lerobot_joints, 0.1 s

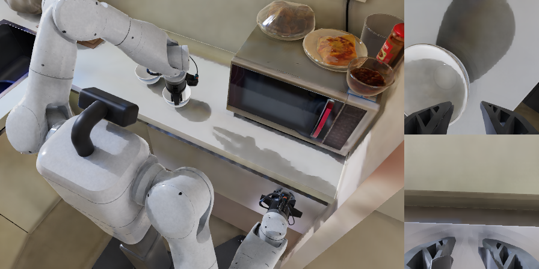R joints 54 60 -74 -97 32 2 9, 369 -411 -96, 90 0 -44, 0 -100 0, 26. L joints -52 -93 66 -101 -130 39 -3, 443 96 112, 23 14 -96, -82 -51 -27, 25. Camera -205 -362 951, 52 28 -81, 47 -88 0
{"right_j1.pos": 53.9, "right_j2.pos": 59.6, "right_j3.pos": -74.4, "right_j4.pos": -96.7, "right_j5.pos": 31.7, "right_j6.pos": 1.6, "right_j7.pos": 8.8, "right_grip.pos": 34, "left_j1.pos": -51.8, "left_j2.pos": -92.7, "left_j3.pos": 65.5, "left_j4.pos": -100.7, "left_j5.pos": -130.0, "left_j6.pos": 38.9, "left_j7.pos": -3.4, "left_grip.pos": 32}

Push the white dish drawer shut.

{"right_j1.pos": 52.2, "right_j2.pos": 59.7, "right_j3.pos": -73.5, "right_j4.pos": -98.2, "right_j5.pos": 32.1, "right_j6.pos": 1.9, "right_j7.pos": 8.8, "right_grip.pos": 38, "left_j1.pos": -52.2, "left_j2.pos": -92.6, "left_j3.pos": 65.4, "left_j4.pos": -100.9, "left_j5.pos": -130.1, "left_j6.pos": 39.0, "left_j7.pos": -3.6, "left_grip.pos": 32}
